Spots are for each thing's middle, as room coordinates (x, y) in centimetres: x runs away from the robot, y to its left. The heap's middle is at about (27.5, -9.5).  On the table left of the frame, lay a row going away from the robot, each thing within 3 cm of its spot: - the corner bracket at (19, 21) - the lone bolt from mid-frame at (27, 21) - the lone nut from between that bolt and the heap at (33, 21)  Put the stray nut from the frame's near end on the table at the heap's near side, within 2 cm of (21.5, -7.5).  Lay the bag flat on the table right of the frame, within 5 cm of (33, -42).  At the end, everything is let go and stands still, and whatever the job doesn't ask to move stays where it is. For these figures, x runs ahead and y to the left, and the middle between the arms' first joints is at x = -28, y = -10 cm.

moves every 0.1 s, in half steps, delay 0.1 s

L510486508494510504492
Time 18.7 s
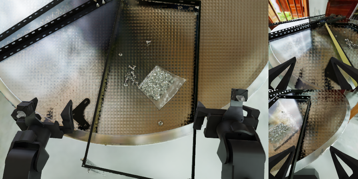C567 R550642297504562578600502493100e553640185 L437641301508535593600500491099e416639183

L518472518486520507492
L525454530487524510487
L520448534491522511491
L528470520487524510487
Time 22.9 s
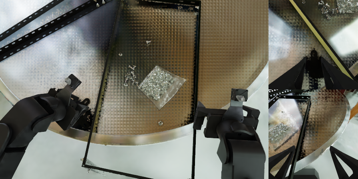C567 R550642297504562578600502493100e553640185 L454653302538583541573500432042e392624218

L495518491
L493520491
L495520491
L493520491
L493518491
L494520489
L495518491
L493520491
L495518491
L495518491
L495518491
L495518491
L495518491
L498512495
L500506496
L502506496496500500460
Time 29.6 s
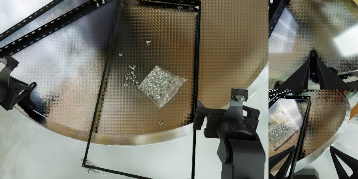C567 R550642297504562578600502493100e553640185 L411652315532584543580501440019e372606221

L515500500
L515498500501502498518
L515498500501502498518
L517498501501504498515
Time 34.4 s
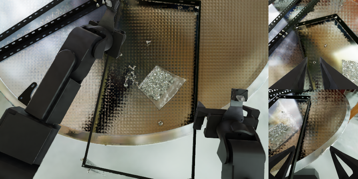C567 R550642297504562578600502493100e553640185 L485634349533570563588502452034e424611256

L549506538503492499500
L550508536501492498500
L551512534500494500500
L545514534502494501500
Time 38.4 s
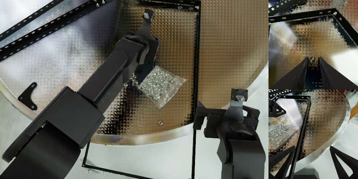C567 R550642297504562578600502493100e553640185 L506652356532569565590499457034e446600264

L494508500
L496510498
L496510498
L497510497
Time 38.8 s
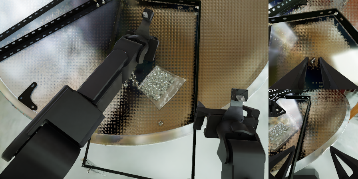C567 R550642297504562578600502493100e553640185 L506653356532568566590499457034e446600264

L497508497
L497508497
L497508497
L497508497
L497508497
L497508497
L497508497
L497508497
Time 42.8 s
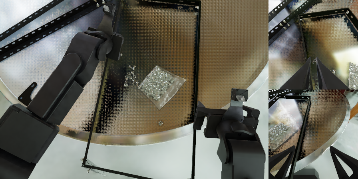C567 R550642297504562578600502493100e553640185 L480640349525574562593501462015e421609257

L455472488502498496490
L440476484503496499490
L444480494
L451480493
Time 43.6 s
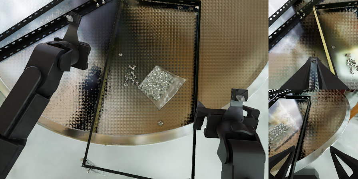C567 R550642297504562578600502493100e553640185 L457641342522576561594500466015e404612248

L453482489503498497490
L436488482501498498490
L443488492
L450484495504496500490
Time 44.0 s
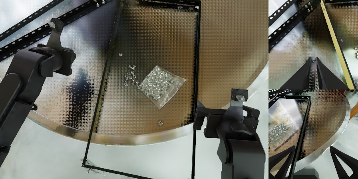C567 R550642297504562578600502493100e553640185 L444642338520578560595500469015e395612242

L454486490503498497490
L436494482500496500490
L445492492
L453490494
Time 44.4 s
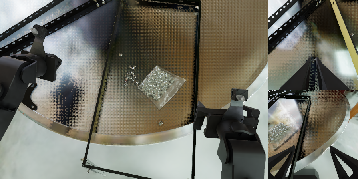C567 R550642297504562578600502493100e553640185 L432644334517579559596500471015e388611236

L454492490503498497490
L434500486
L449494492
L466496499502498501490
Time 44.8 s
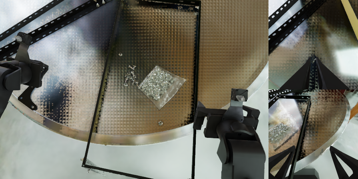C567 R550642297504562578600502493100e553640185 L422646330516579559596500473015e382610231

L478500500
L477504499501498498490e496504488
L476500501e498504490
L488500508
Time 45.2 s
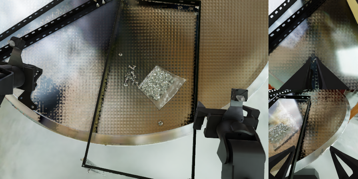C567 R550642297504562578600502493100e553640185 L418648328517580558596500472015e380610228

L498502510
L501502509
L503504508
L505504509
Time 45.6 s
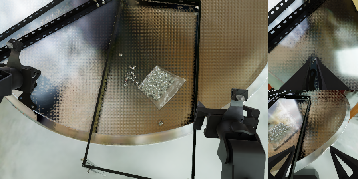C567 R550642297504562578600502493100e553640185 L416650328516580558596500473015e379610227

L505502509
L506506507
L507506509
L507504509
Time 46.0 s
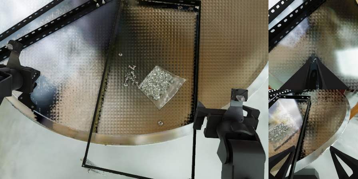C567 R550642297504562578600502493100e553640185 L415651328516579559597500474015e379611227

L506500507
L510496508
L510496506503500499516
L510496506503500499515
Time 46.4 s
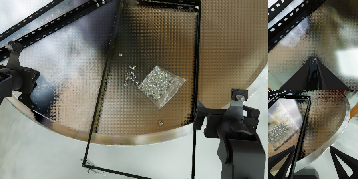C567 R550642297504562578600502493100e553640185 L414652328515579559597500474015e379611227

L510496506503500499513
L510494508
L510494506
L512494507
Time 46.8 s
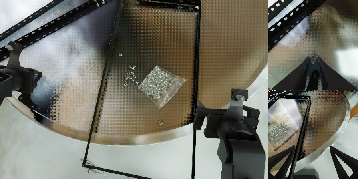C567 R550642297504562578600502493100e553640185 L414653328515579559597501475028e379611227

L512494507
L512494507
L512494507
L512494507
L512494507
L510494506
L508494506
L508494506
L508494506
L507496503
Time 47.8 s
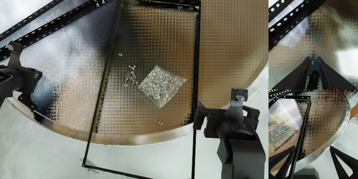C567 R550642297504562578600502493100e553640185 L415653329515579559597501475028e380611227

L505496504
L501496503
L501496503
L499496502
L499496502
L501496503
L499496502
L499496502
L499496502
L499496502
L499496502
L500464511504500500500
L501430520
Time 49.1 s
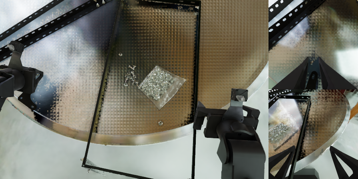C567 R550642297504562578600502493100e553640185 L415652329515579559597500475028e380611228

L533404535506498500500
L565394546506496500500
L589428537504498500500
L597466523501502498500
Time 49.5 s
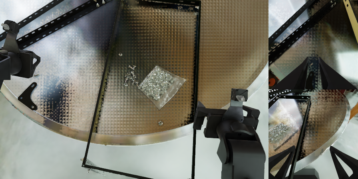C567 R550642297504562578600502493100e553640185 L418639334511579560598502479028e382609233

L582492510494500500500
L544494508
L548486515498498499500
L550494516496494500500
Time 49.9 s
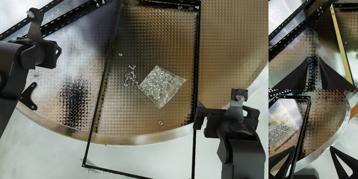C567 R550642297504562578600502493100e553640185 L436633338512580559598501479028e394610243

L577496519494498500500
L556496510
L545498512497498501500
L546502515495494502500
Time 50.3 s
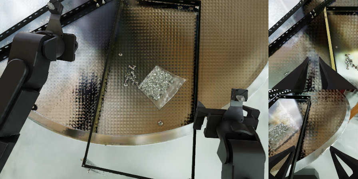C567 R550642297504562578600502493100e553640185 L449631340512581558598500480028e403610249

L564502518493494501500
L558496511
L550502510496500500500
L546508515492494503500
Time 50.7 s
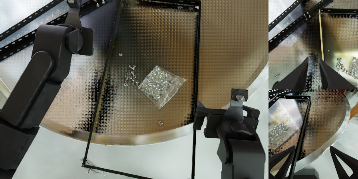C567 R550642297504562578600502493100e553640185 L461631343510582556598499483028e413609254

L556506521492494503500
L558500511
L550510510496498500500
L543518516495494502500
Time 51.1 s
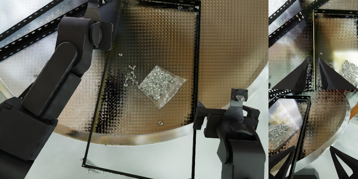C567 R550642297504562578600502493100e553640185 L472631345509584553599499485028e423606259

L548518520492494503500
L546508508
L529520503495498502500
L509536504494494504500
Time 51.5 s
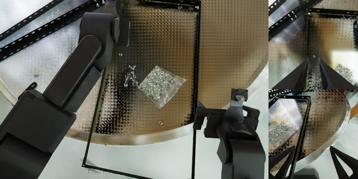C567 R550642297504562578600502493100e553640185 L482633348508586551599499487028e432603263

L507542503492494503500
L510532496495498502500
L506522492e498496504
L493520491496500500500e488498502
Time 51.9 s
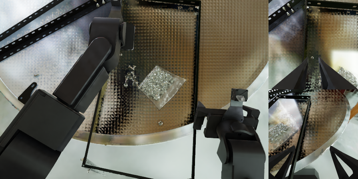C567 R550642297504562578600502493100e553640185 L484639348505587548599500490028e436603263

L486518492
L480516496
L480520496497496501500
L478526491495496502500
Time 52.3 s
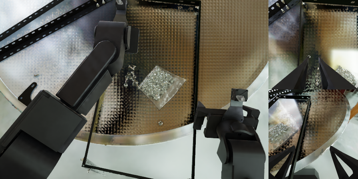C567 R550642297504562578600502493100e553640185 L486641346506588547599499488028e436603263

L480524492
L482516497
L482514497e487498501
L481510499
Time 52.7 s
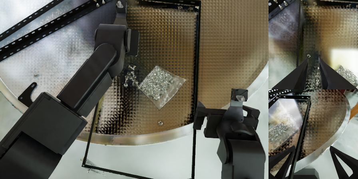C567 R550642297504562578600502493100e553640185 L486643345506589546599499488028e436604262

L480508502
L476506505
L477504503
L479504504
L479504504
L477504503
L479504504
L477504503
L477506503
L477506503
L467510506
L460514507498496504500
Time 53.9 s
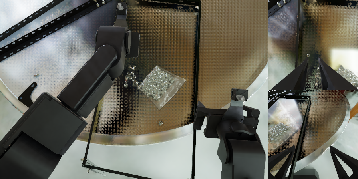C567 R550642297504562578600502493100e553640185 L486644344506589546599499488028e436604263

L456516508497494503500
L465514505497496503500
L474510505
L476506505
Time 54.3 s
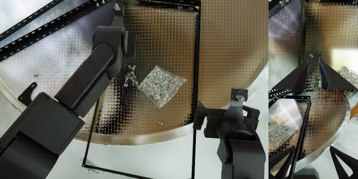C567 R550642297504562578600502493100e553640185 L484645345505589545599500489028e435604263

L481502503
L488498502
L493494501501498498500
L499492502
L499494502
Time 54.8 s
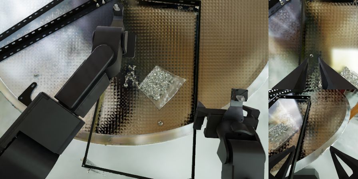C567 R550642297504562578600502493100e553640185 L484645345504589545599500489028e435604263

L497496503
L490496502
L488498504
L490496504
L492498503
L492498503
L490498504
L488498504
L488498504
L490498504
L490498502
L490498502
L490498504
L490506504
L490516504
L488524502
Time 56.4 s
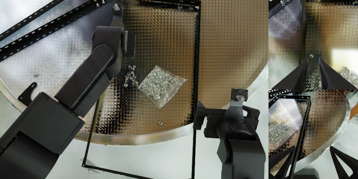C567 R550642297504562578600502493100e553640185 L484645345504589546599500490028e435603263

L488532497
L491530496
L494532493
L497530492
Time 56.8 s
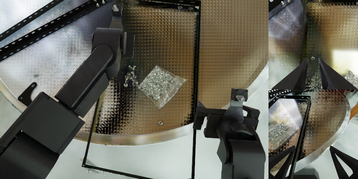C567 R550642297504562578600502493100e553640185 L482647347504588547599501490028e435604263

L497528492
L497524492
L497522492
L497524492
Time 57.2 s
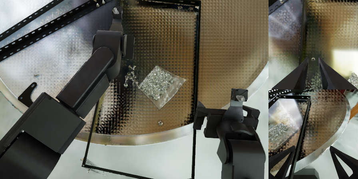C567 R550642297504562578600502493100e553640185 L482650347503588547599502490028e435604262

L497524492
L495524491e494500500
L498524490e492500499
L488520493
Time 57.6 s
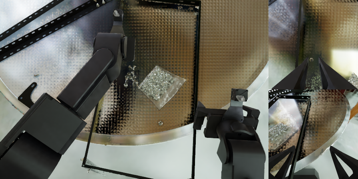C567 R550642297504562578600502493100e553640185 L484652346506589546599499489028e435604262

L485518494
L487516495
L488516493
L488516493
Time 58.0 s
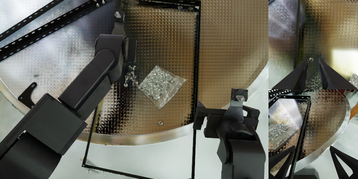C567 R550642297504562578600502493100e553640185 L484652346505588546599500489028e436604262

L488516493
L490514494
L490514494
L493512495
L495510496
L495510496
L495510496
L495508496
L495508496
L495508496
L495508496
L494508498
L494508498
L495508496
L497504497
L499498497
L499498497499502502471
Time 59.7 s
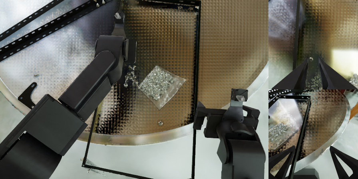C567 R550642297504562578600502493100e553640185 L484653345505589546599499490028e435604262

L501498498500502500471
L500498500502500501485
L502498501500500500489
L503498499500502500489
